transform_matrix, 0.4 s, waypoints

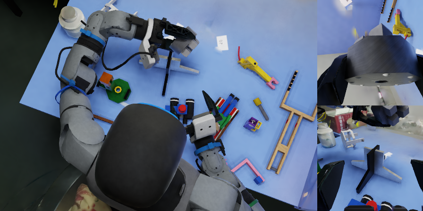R 205 -26 144, 76 64 -9, 64 -77 -1, 81. L 328 29 188, 18 -94 -27, -12 25 -96, 64. Camera -14 -32 1008, 20 8 -98, 36 -93 0
right matrix: 0.074 0.641 0.764 0.205 0.054 -0.767 0.639 -0.026 0.996 -0.006 -0.092 0.144; gripper: 0.081
left matrix: -0.976 -0.116 0.184 0.328 -0.209 0.255 -0.944 0.029 0.062 -0.960 -0.273 0.188; gripper: 0.064

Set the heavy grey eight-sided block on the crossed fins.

right matrix: 0.075 0.641 0.764 0.205 0.054 -0.768 0.639 -0.026 0.996 -0.007 -0.092 0.144; gripper: 0.082
left matrix: -0.964 0.178 0.199 0.325 -0.040 0.639 -0.768 0.044 -0.263 -0.748 -0.609 0.163; gripper: 0.024
